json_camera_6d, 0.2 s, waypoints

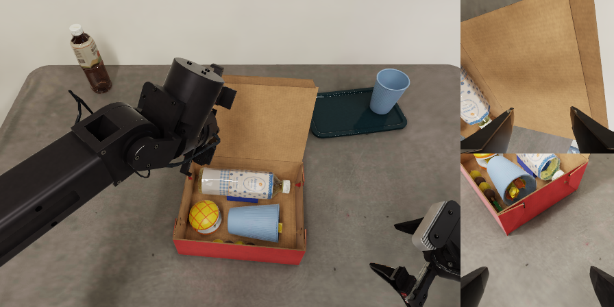R 265 155 555, -50 5 86, 68 -60 43, 87. L -20 -62 566, 29 -23 93, 34 -88 -32, 48. Camera 718, -1 -57 -82
{"right": {"position": [0.265, 0.155, 0.555], "rotation": [-0.542, -0.797, -0.265, 0.676, -0.601, 0.427], "gripper": 0.087}, "left": {"position": [-0.020, -0.062, 0.566], "rotation": [-0.894, -0.411, 0.178, 0.342, -0.883, -0.321], "gripper": 0.048}}

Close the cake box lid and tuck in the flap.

{"right": {"position": [0.261, 0.153, 0.552], "rotation": [-0.549, -0.777, -0.309, 0.650, -0.629, 0.426], "gripper": 0.088}, "left": {"position": [-0.009, -0.106, 0.580], "rotation": [-0.951, -0.192, 0.243, 0.079, -0.910, -0.408], "gripper": 0.050}}
